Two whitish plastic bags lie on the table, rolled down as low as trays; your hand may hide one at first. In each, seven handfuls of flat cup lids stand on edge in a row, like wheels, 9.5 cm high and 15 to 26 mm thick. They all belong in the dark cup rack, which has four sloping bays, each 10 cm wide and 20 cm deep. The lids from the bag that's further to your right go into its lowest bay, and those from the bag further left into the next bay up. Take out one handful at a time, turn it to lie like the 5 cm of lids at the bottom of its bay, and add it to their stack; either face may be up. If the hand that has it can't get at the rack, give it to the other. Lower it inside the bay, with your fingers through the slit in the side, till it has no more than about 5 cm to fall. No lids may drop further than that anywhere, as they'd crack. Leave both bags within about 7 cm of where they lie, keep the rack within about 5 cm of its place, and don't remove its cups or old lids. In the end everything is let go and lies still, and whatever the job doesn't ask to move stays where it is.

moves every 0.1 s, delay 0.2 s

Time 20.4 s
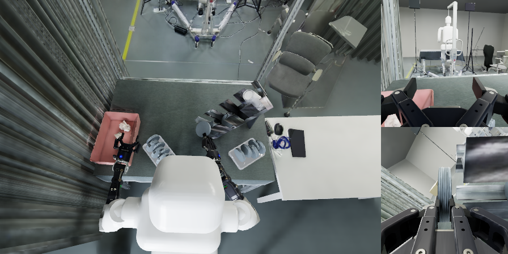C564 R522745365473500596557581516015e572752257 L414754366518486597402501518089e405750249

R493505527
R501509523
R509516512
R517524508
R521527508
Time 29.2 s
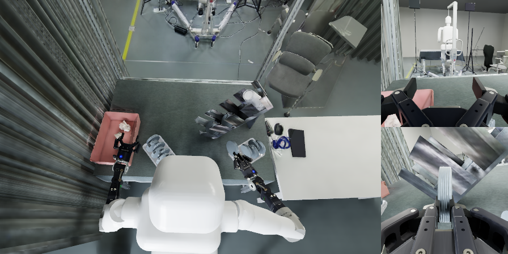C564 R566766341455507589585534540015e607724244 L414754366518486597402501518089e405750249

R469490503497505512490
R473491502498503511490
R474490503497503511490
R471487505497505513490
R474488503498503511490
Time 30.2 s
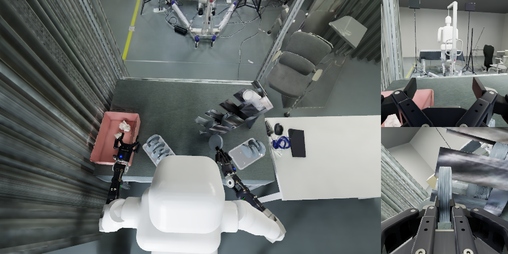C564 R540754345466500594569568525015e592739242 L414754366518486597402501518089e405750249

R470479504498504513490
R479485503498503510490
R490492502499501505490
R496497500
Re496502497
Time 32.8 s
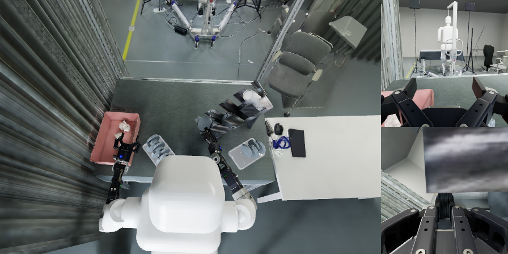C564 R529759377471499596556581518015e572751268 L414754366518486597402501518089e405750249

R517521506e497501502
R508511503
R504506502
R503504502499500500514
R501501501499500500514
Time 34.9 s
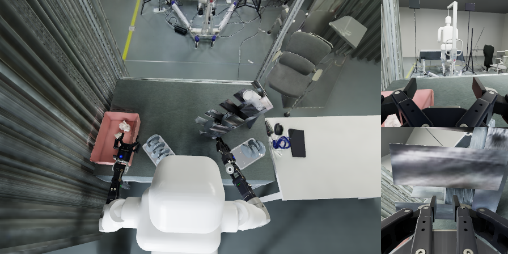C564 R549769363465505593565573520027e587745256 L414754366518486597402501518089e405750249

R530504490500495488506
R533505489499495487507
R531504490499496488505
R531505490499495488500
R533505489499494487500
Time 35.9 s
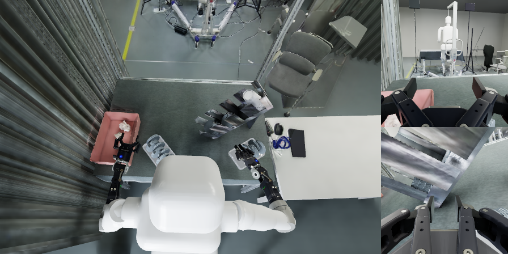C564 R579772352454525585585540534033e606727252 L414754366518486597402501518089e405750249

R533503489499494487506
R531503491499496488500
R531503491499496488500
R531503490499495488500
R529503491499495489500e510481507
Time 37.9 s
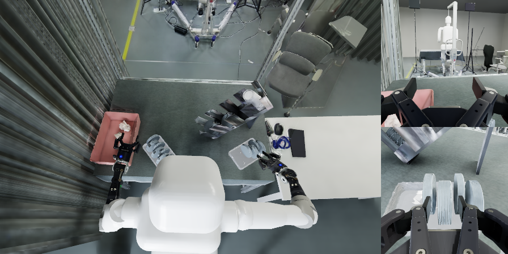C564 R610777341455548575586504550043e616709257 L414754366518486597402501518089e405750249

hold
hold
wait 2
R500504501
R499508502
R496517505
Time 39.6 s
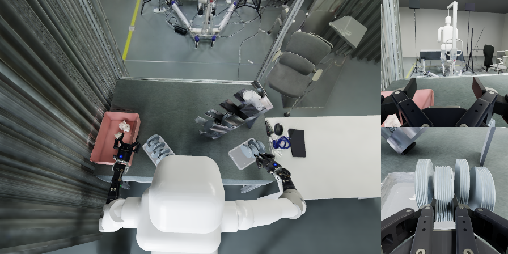C564 R608788345455549575586503550023e611718266 L414754366518486597402501518089e405750249

R500501500500500500477
hold
R499494500
R499487500
R502466500
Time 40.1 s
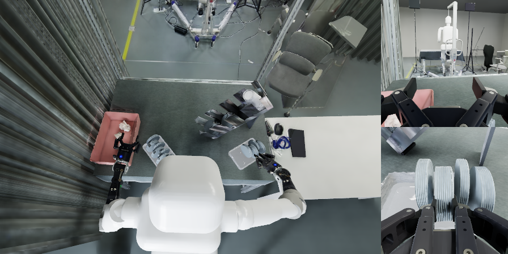C564 R608788344455549575586503550023e613714264 L414754366518486597402501518089e405750249

R502449500
R497444499500501502490
R489448498500502504490
R477467498500503508490
R470484498500504511490
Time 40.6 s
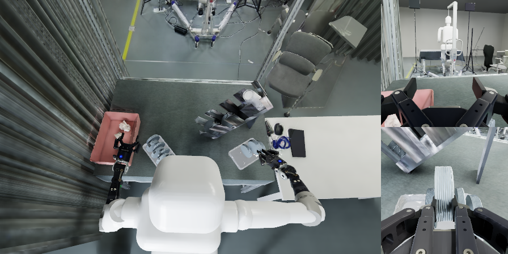C564 R605764345455546576587506548023e619700259 L414754366518486597402501518089e405750249

R468492498500504511490
R469493498501505511490
R466493499501506512490
R468495498500505511490
R467495498501505512490
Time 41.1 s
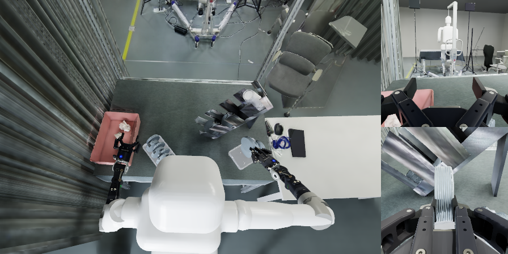C564 R589758345454536581589523540023e620695257 L414754366518486597402501518089e405750249

R465495499501505513490
R466495499500505512490
R467494499501505512490
R465494499501505513490
R466495499500505512490
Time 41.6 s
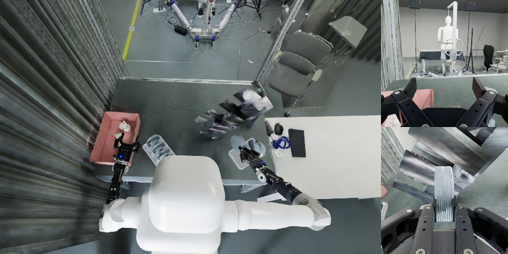C564 R573755345455524586585541533023e619700256 L414754366518486597402501518089e405750249

R466494500501505512490
R465493500501506513490
R466494499501505513490
R466494499501505513490
R465494500500506513490
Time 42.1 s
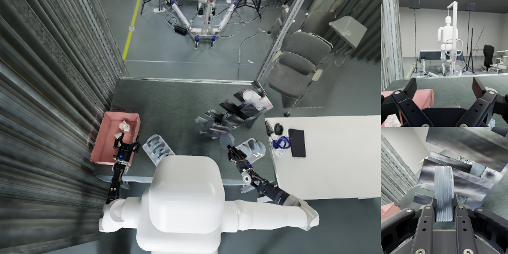C564 R556751346459513590577558526023e614712255 L414754366518486597402501518089e405750249

R465493500501505512490
R467493500501504512490
R470494500501504511490
R475494500501504509490e479527497
R480495500501503507490
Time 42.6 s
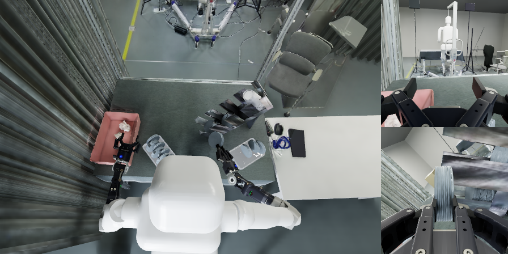C564 R540749346466505594566573520023e606727255 L414754366518486597402501518089e405750249

R487497500500502505490
R490497500500502504490
R490497500501502504490
R490497500501501503490
R492498501500501502490
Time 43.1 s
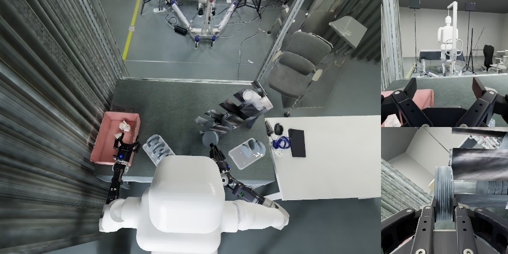C564 R532747346470501595560578518023e599735255 L414754366518486597402501518089e405750249

R494498501500501502490
R493497500501501503490
R493498500501502503490
R495499500
R498499500
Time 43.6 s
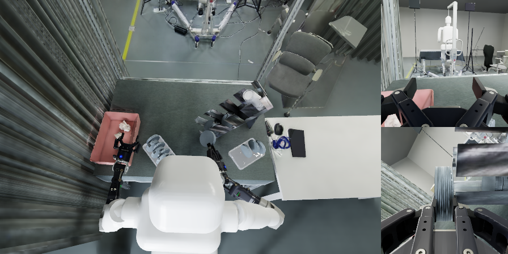C564 R529746346472499596557580518023e596738255 L414754366518486597402501518089e405750249

hold
hold
hold
R496498509
R492497518
R489496527
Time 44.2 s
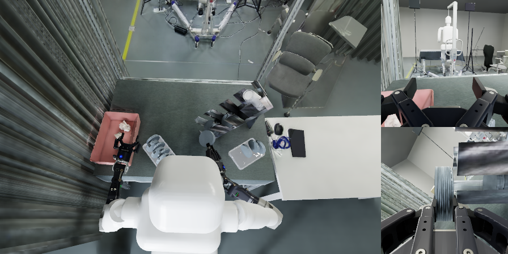C564 R528746347472499596557581518023e593740257 L414754366518486597402501518089e405750249

R487495532
R489495526
R490496526
R489498531
R492497521
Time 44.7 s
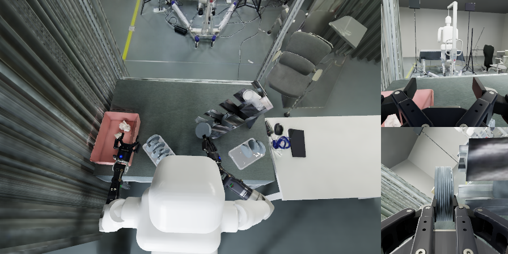C564 R522745361472499596557581517023e587743267 L414754366518486597402501518089e405750249

R495499520
R495505527
R503510522
R511516512
R519525508e501502494
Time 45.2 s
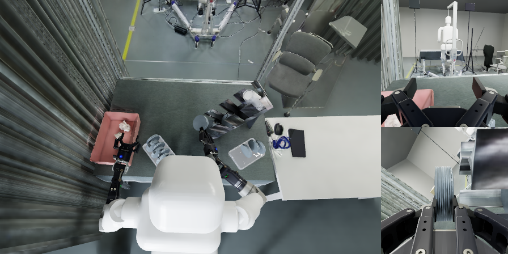C564 R520746373472498596556581518023e581745274 L414754366518486597402501518089e405750249

R523529508e501502493
R517523505
R516522504
R519525506
R516520505
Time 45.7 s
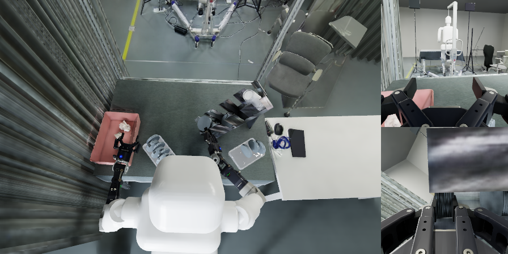C564 R528758376471498596556581518023e581745274 L414754366518486597402501518089e405750249

R509510503
R504503502500500500514
R502501501500500500513
R501499500500500501510
hold
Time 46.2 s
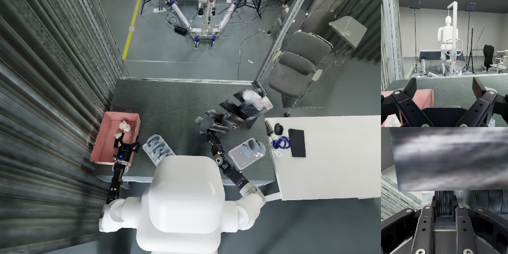C564 R533764377472499596557581518033e581745274 L414754366518486597402501518089e405750249

hold
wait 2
R503501494
R505500487
R509501477
R511501470
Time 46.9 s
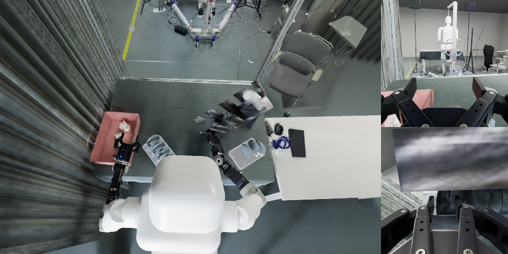C564 R533763375472498596556581518034e584744271 L414754366518486597402501518089e405750249

R519504471500499495500
R526506475500497491500
R522504484500498493500
R523504489501497491500e516489488
R529505489501495488500e519485489
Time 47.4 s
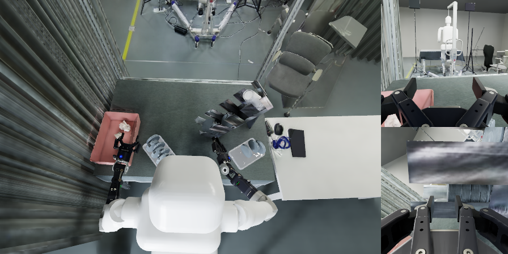C564 R542765362469501595561577519034e593740262 L414754366518486597402501518089e405750249

R529507491500496489500
R529506492501496488500
R532506490501495486500
R529506491501496488500
R528506491501496489500
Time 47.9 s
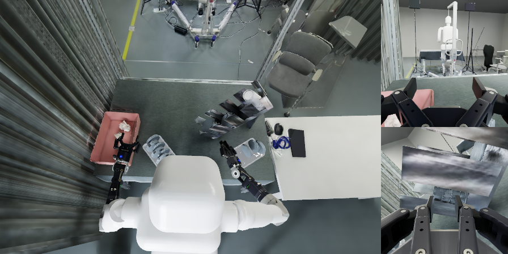C564 R555767357461506592574562527034e602732258 L414754366518486597402501518089e405750249

R531506490501495487500
R529506492501496488500
R528506492501496489500
R531507489501495487500
R529505491500497489500
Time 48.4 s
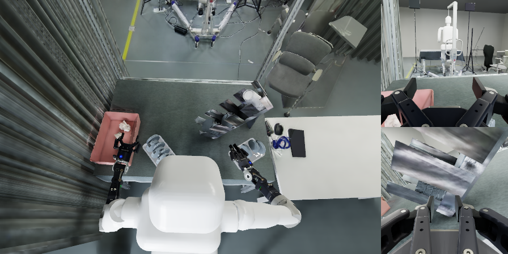C564 R569769352456513589582546534034e609723257 L414754366518486597402501518089e405750249

R528506491500497489500
R531507490501495487500
R528506491501496488500
R528505492501496489500
R529505491501495489500
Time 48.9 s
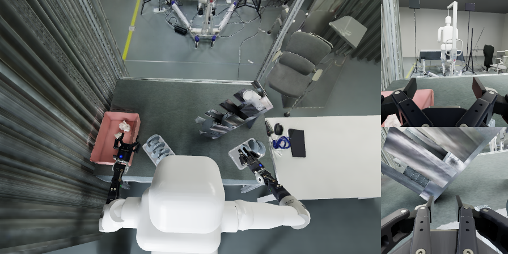C564 R583772347453522586587527541034e613716256 L414754366518486597402501518089e405750249

R528504492501496489500
R515502496500498493500
R512502497500499495500
R513503496501498494500
R514503496501498494500
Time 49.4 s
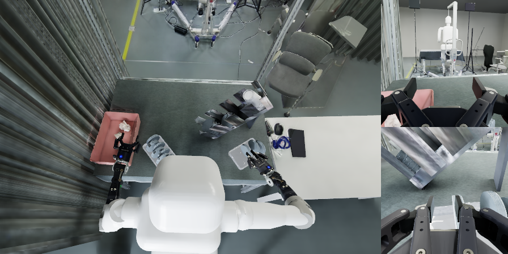C564 R593775343451528583587514547034e615712257 L414754366518486597402501518089e405750249

R511501497500498496500
R509501497500498497500
R508501498501499497500
R507501498500499497500
R507501498500499497500
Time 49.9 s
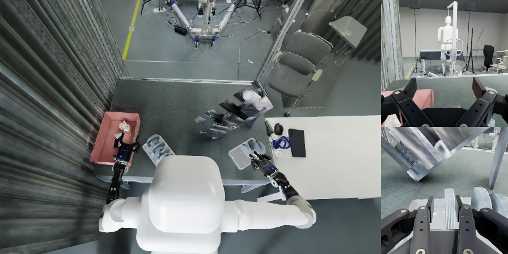C564 R598776341451531581587507550034e615711257 L414754366518486597402501518089e405750249

R508501498501499497500
R506501499
R503501500
hold
hold
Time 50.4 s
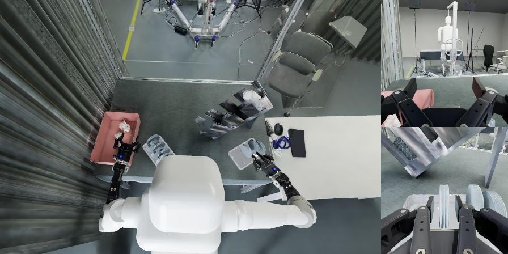C564 R601776340451532581586503551034e615711257 L414754366518486597402501518089e405750249

hold
R498505501
R497510503
R495518506
R494523509
R493523509
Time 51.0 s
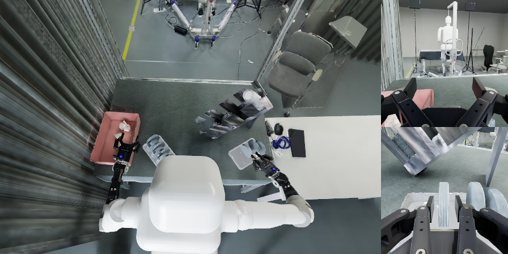C564 R601781341451533581586503551034e613715259 L414754366518486597402501518089e405750249

R494520509
R496513506
R498507504
R500503502500500499465e500498505
R499501501500500499465e502496503
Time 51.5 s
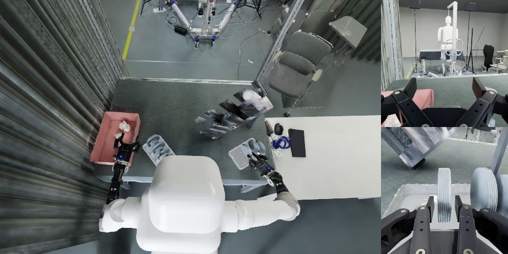C564 R599789345451532581586503551034e608723264 L414754366518486597402501518089e405750249

R501498500500500499478
R501498500500500500485
R502499500500500500485
R502500500500500500485
R500494500
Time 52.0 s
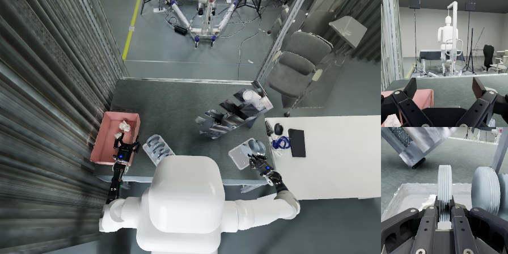C564 R598790345451533581586503551015e609722264 L414754366518486597402501518089e405750249

R500488500
R500468500
R498452500500501501490
R483457498499503507490
R466470497498505513490
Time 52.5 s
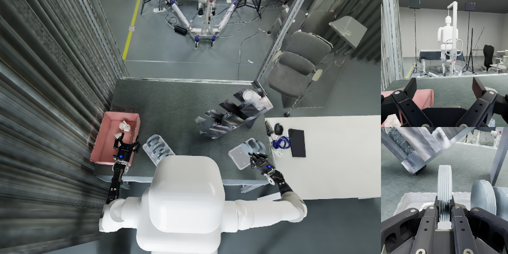C564 R597777345451532581586504550015e612716261 L414754366518486597402501518089e405750249

R460483497498505514490
R465490498499505513490
R470494498499504511490
R469494499499504512490
R467492500499504513490
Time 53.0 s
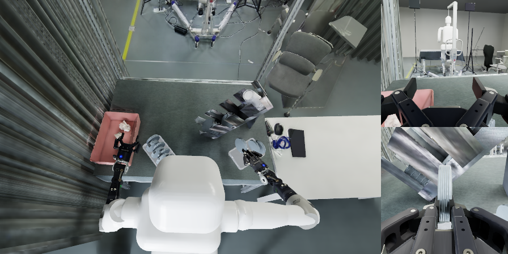C564 R580767345453523585588525542015e616709256 L414754366518486597402501518089e405750249

R468493499499504512490
R468493499499504511490
R466493499499505512490
R468493500499504512490
R468491500499504512490
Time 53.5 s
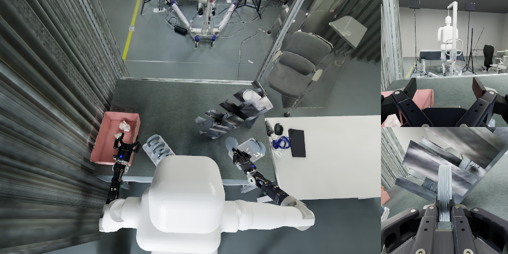C564 R564763346457514589584543534015e613715255 L414754366518486597402501518089e405750249

R467490500499505513490
R469490499499504512490
R470489500499504512490
R468487500499505513490e481526493
R470487500499505512490e480526493
